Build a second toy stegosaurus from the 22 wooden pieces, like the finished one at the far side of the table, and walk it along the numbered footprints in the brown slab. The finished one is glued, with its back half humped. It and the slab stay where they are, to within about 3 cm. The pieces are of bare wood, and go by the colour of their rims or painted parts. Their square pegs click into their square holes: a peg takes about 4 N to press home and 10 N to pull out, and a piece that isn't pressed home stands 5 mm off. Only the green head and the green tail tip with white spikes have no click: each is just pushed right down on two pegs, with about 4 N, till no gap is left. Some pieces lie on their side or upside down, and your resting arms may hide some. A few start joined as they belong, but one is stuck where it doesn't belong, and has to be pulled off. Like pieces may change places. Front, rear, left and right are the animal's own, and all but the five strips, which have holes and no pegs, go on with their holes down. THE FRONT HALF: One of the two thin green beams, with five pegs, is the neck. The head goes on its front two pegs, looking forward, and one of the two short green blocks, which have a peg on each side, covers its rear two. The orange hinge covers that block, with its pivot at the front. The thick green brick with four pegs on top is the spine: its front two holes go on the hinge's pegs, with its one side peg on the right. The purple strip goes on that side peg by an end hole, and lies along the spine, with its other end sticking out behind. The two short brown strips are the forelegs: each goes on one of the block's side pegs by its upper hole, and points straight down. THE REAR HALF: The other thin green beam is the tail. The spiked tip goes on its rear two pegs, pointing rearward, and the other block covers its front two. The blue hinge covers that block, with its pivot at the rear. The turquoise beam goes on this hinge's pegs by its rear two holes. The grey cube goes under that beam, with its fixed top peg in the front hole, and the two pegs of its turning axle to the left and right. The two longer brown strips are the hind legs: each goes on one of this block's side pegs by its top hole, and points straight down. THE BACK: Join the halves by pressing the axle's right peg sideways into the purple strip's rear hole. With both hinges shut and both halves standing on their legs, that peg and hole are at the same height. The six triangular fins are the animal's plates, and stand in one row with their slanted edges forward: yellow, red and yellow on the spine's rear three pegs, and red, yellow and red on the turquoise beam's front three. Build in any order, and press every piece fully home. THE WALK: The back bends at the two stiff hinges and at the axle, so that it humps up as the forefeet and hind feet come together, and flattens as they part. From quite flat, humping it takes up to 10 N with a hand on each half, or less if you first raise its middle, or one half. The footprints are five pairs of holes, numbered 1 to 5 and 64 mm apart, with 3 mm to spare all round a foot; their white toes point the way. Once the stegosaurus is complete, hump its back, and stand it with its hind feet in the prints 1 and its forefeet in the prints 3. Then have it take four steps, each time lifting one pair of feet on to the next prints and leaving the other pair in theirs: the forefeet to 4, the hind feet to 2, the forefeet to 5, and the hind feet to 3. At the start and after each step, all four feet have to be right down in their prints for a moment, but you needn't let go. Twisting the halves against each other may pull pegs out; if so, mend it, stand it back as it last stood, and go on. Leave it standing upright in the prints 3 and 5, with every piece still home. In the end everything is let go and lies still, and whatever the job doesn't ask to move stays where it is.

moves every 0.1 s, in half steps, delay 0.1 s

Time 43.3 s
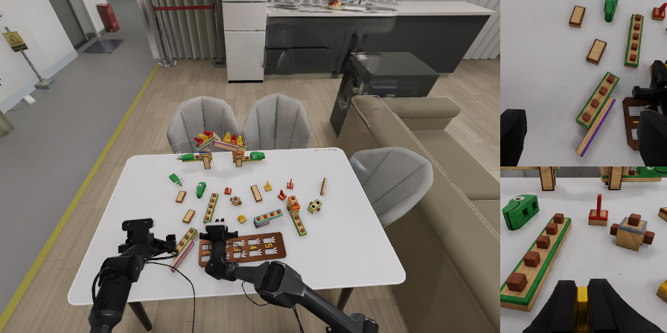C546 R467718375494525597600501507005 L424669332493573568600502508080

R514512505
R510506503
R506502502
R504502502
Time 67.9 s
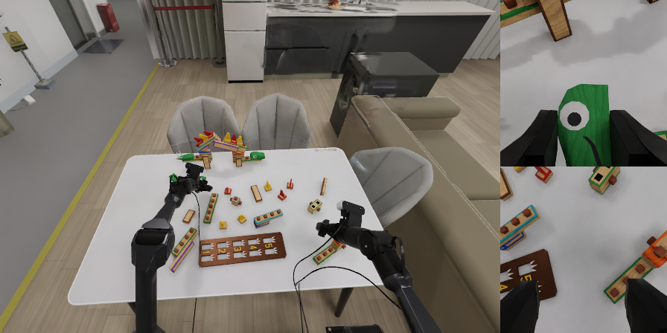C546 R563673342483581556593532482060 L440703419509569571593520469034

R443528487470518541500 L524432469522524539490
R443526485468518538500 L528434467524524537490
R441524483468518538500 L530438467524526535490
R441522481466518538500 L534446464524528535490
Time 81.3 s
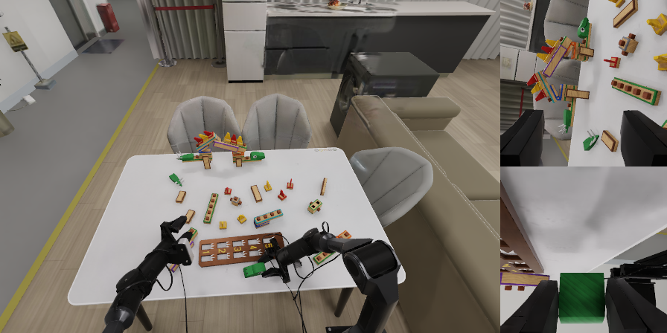C546 R510714323426564482526502403031 L443667345528529591517592465054

R511538483498490498490 L443458527501466486500
R509540488498494498490 L439456527501462484500
R508542490496496498490 L429450524501456480500
R508542492 L425450520501454476500
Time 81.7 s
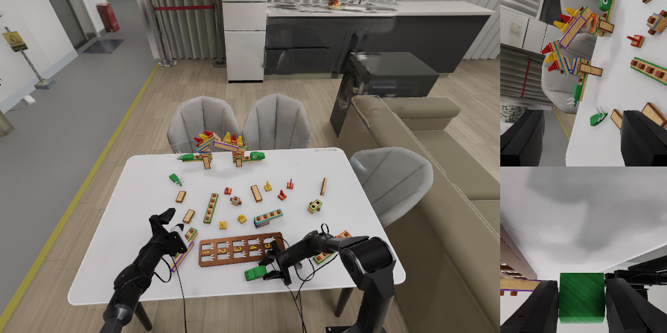C546 R511717322426564481527503404031 L434662349513527595530590470054

R508534490496496496490 L429454514499454476500
R507524488496494496490 L433456509497456474500
R507518486496494498490 L440462503495460474500
R507518484496494498490 L446468497493462474500
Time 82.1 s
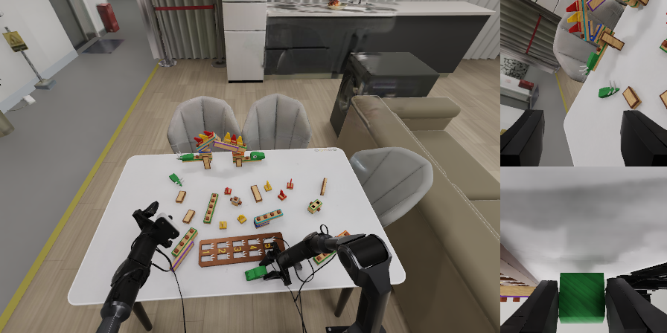C546 R511719323426565482526503404031 L423657351493529596550584478054

R505518484496494498490 L456472494491466472500
R505516484496494498490 L462476490492468470500
R505514486496494498490 L473480485490470467500
R503508488 L479484483490474469500
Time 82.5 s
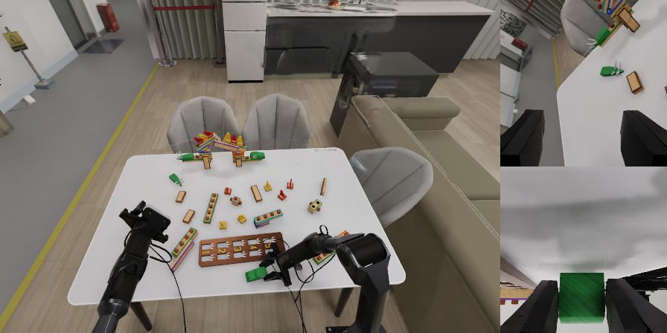C546 R512721322426565480527502404031 L416655350481537591569571486054

R502504492 L489486479488476467500
R500502494 L495488478488478467500
R500500496 L503490476486482465500
L509492474486484465500
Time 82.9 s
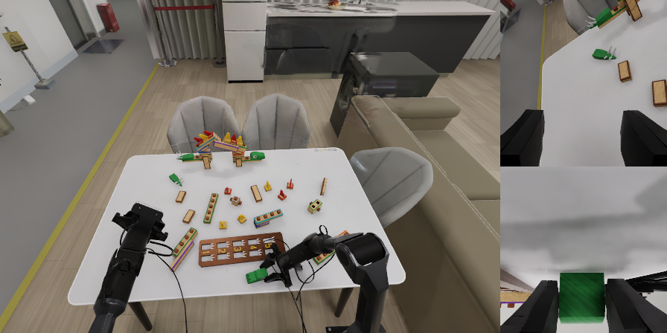C546 R512722322427565479528501404031 L415656346477549584584553492054

L515492473486486465500
L517492471486488467500
L520492467486488467500
L522494465486486465500
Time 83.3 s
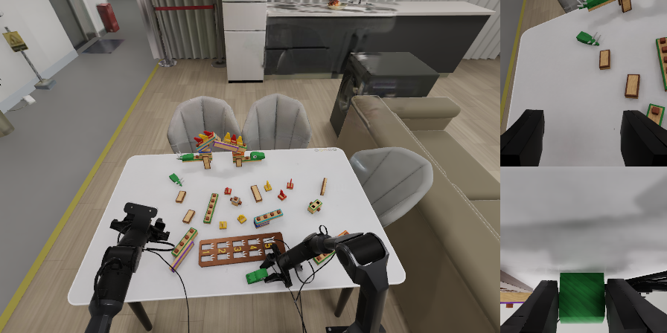C546 R512722321427565479529501404031 L419657341483561577595532496054

L522500465486486465500
L522504465486484465500
L518516469487486471500
L513524471489486475500
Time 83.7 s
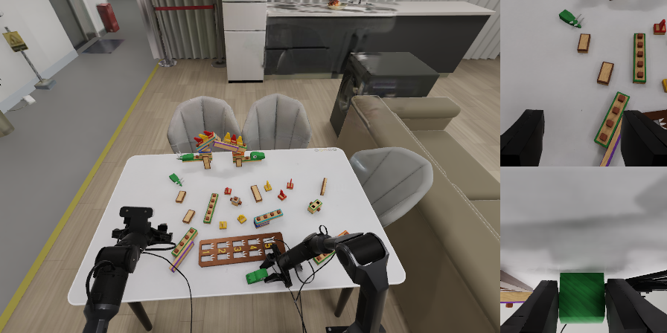C546 R512721321427565479529501404031 L423659335491570571599510503054

L507532478493490484500
L501538484492494492500
L497534490494496498500
L496524496
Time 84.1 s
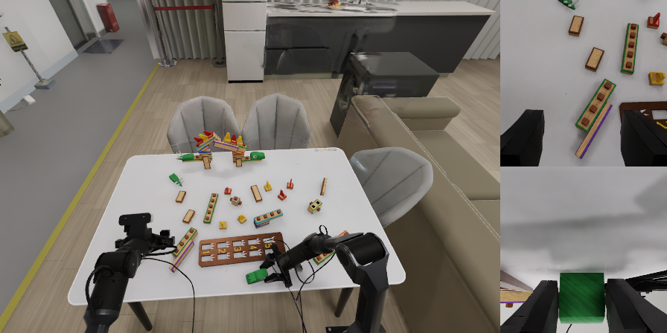C546 R512721321427565479529501404031 L425664332494574567600501508054

L496516500
L496514502502500504500
L494514502
L496514502
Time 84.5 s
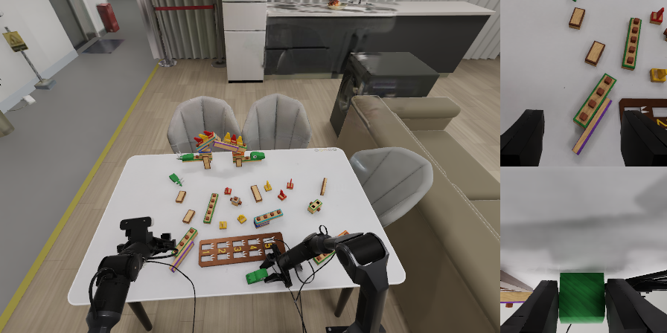C546 R512721321427565479529501404031 L425668331494574567599499510054

L496512502500504506500
L496506504500504506500
L496502504500504508500
L496500504500504508500
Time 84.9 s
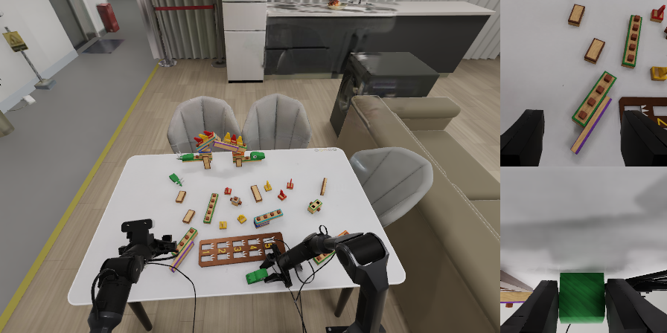C546 R512721321427565479529501404031 L425669331494574567599499510054

L494500504500504508500
L494500504500504506500
L494500504500504508500
L496500502500504506500
L496500502
hold
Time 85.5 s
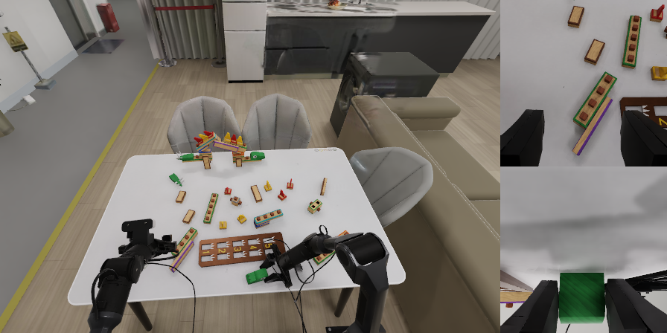C546 R512721321427565479529501404031 L425669331494573568600500508054

hold
hold
hold
R500500500500500500521
R500500500500500500521
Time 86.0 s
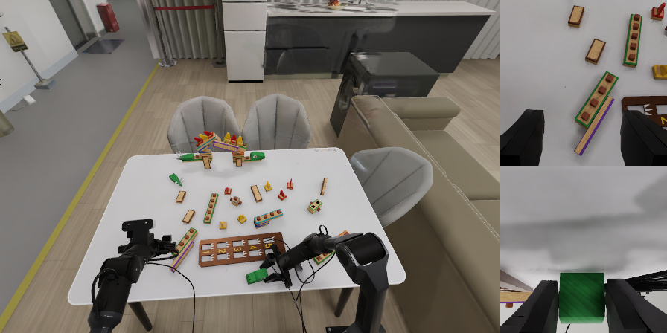C546 R512721321427565479529501404033 L425669331494573568600501508054

R496496500503502486517
R492494500507504472500
R490492503512506461500
R489490511516508459500
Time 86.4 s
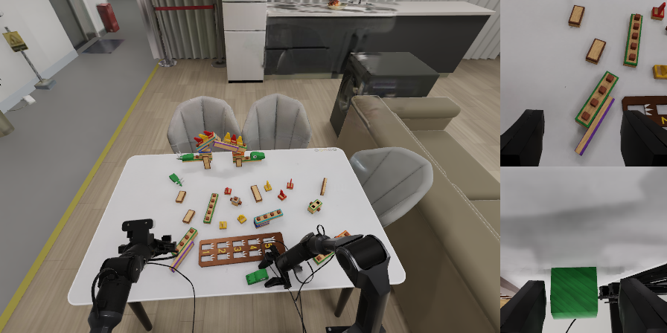C546 R511721319435573478529498404050 L425669331494574567600501508054

R491492516518510457500
R491492520520510457500
R491494524522510459500
R491494528522512459500
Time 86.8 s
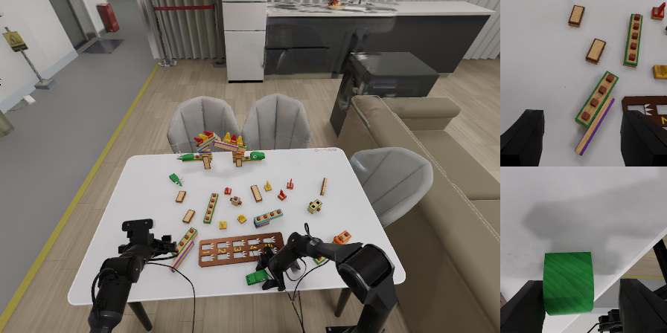C546 R509720317455587481528494404050 L425669331494574567600501508054

R488496529524512461500
R486494533526512461500
R486492533523510477500
R488494531518506491500
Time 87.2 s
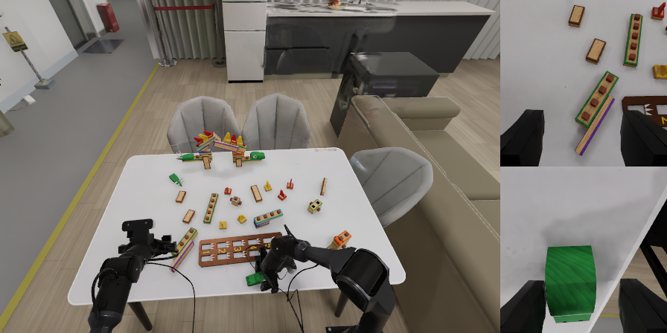C546 R508720317477596488525494403050 L425669331494574567600501508054

R488498531516504501500
R486498531514502505500
R484496531514502507500
R484496531514502507500
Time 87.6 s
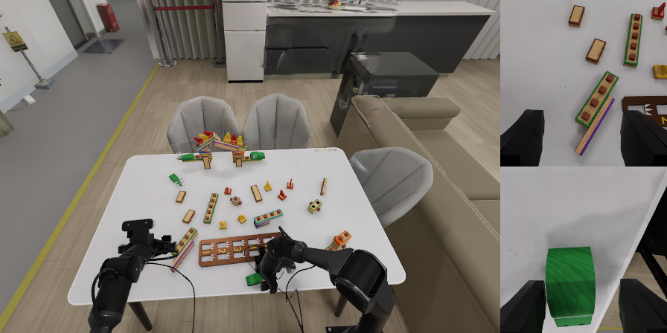C546 R509720317479597489524494403050 L425669331494574567600501508054

R487496527514502507500
R489498521512502505500
R493498514508502504500
R496498506
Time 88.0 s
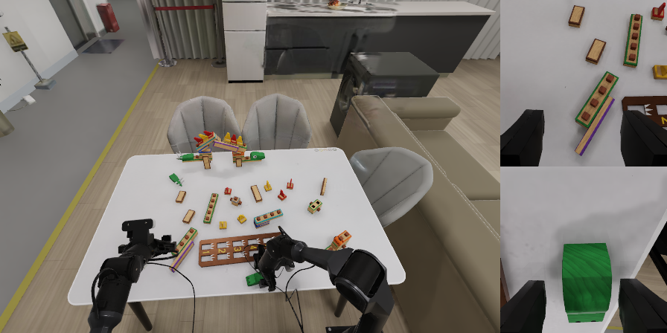C546 R507720320477597494523499403050 L425669331494573568600501508054

hold
hold
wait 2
R506484498500500500510
R508468496500498500510
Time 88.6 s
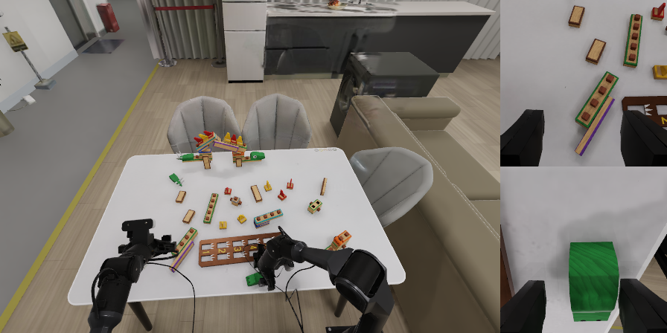C546 R507720320476597494523500403054 L425669331494573568600501508054

R512458495500498500505
R514454495
R514460497500498500500
R512464499
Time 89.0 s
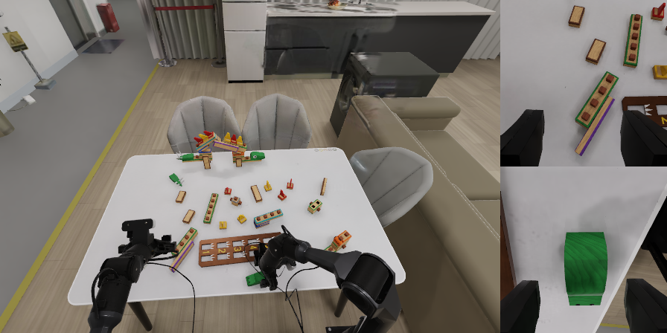C546 R508714319476597494524501403059 L425669331494573568600501508054

R510476501
R506484502
R504490502
R502492504
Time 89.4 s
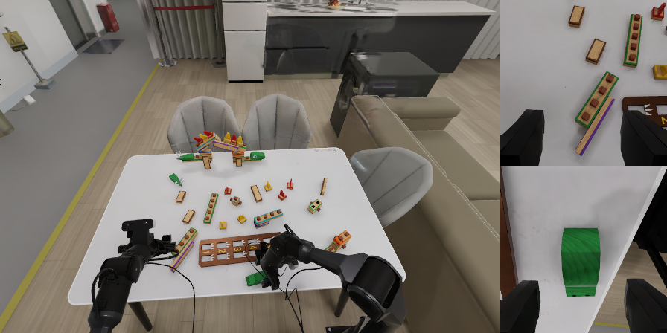C546 R509712319476597494525500403059 L425669331494573568600501508054

R502492504
R502492504
R502492502
R502494502
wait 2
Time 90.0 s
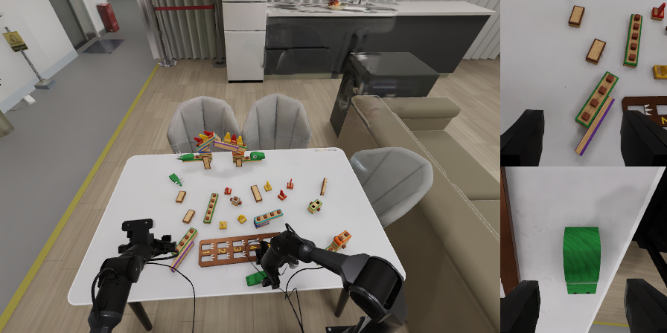C546 R510711319475597494524501403059 L425669331494573568600501508054

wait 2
R496514500
R492526498
R490532497
R490538494
R493538490500496500500
